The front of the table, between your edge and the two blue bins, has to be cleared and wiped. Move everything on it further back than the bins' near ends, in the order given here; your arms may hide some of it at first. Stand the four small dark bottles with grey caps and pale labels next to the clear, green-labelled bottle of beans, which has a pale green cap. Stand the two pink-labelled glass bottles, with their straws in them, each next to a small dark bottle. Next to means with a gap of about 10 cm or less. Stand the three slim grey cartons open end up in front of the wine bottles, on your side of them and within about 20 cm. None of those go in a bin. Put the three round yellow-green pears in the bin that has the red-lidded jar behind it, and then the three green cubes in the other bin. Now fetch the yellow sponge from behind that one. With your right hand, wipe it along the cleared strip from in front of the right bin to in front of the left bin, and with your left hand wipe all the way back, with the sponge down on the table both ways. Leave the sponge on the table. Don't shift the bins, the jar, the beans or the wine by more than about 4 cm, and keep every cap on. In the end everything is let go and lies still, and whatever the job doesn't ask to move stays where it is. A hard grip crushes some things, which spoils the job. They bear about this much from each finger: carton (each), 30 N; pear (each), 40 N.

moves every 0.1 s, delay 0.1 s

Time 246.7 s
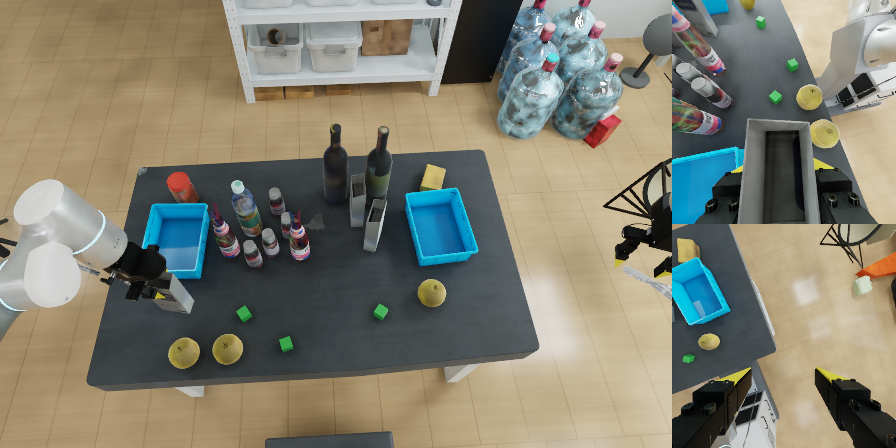C560 R650702340500600500595500470069e668682237 L400750348533594494484499401039e347659235

L566465491
L567466492501502500500
L568466495
L569465498
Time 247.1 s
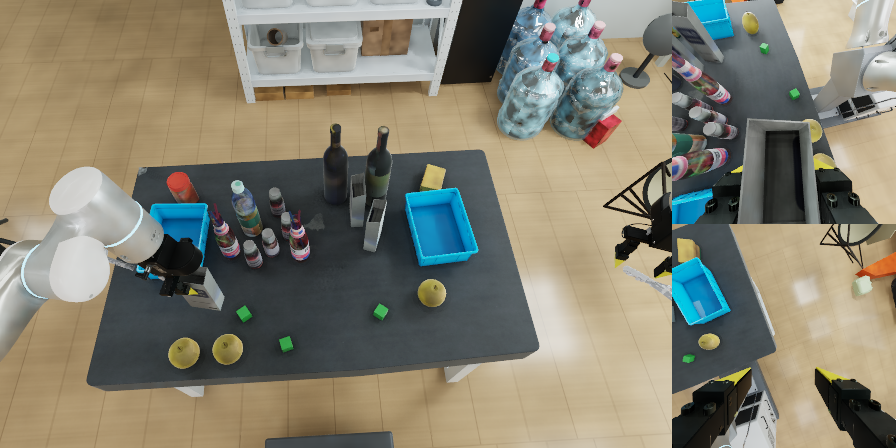C560 R650702340500600500595500470069e668682237 L424737346533594494485499401039e349658240

L567464506501502499500
L566463511
L564463518
L563462523502502499500
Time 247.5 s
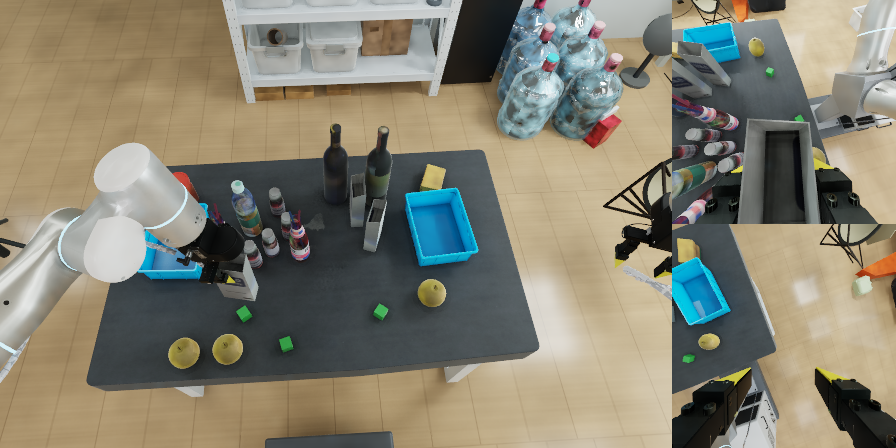C560 R650702340500600500595500470069e668682237 L445726349533594493485498401039e354658251

L560462531
L557462536501501499500
L554463543
L551464548501500499500
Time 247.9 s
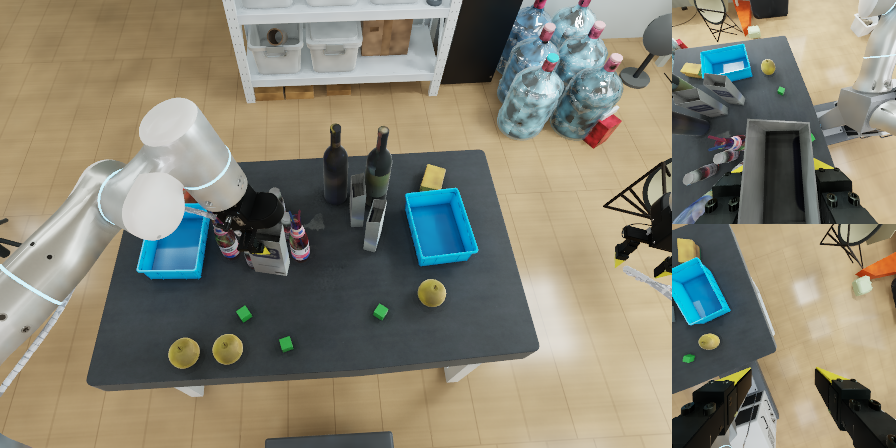C560 R650702340500600500595500470069e668682237 L466710364533594494485499401039e369660272

L547466551
L545468553
L543478554502499499500
L542486555
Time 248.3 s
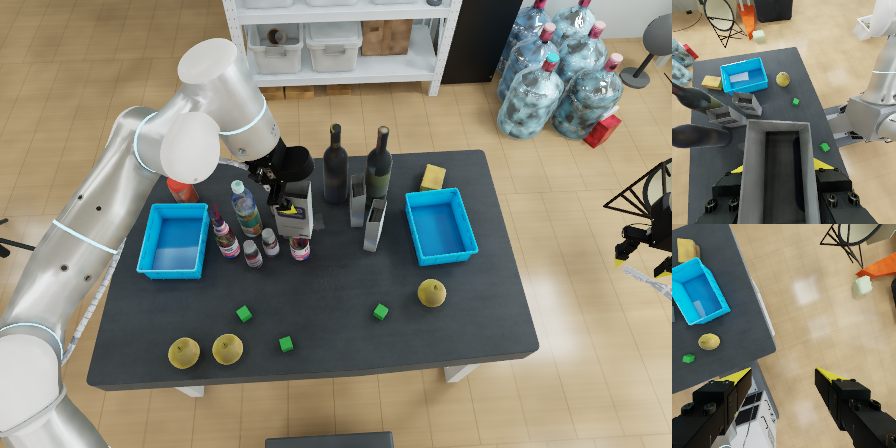C560 R650702340500600500595500470069e668682237 L480699384533594495485500401039e391665290

L539508552
L539525551
L532547541499498500500
L527559533
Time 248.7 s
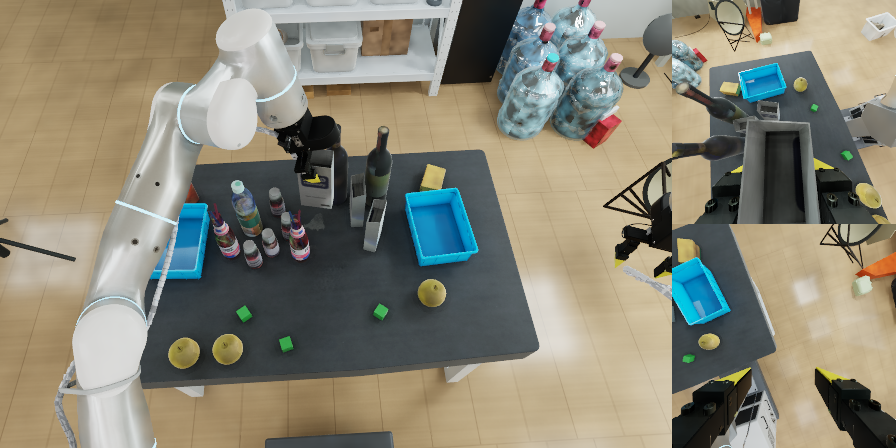C560 R650702340500600500595500470069e668682237 L493706403534594496486501401039e411675302

L518569522
L511573516
L506576508498500501500
L505576504
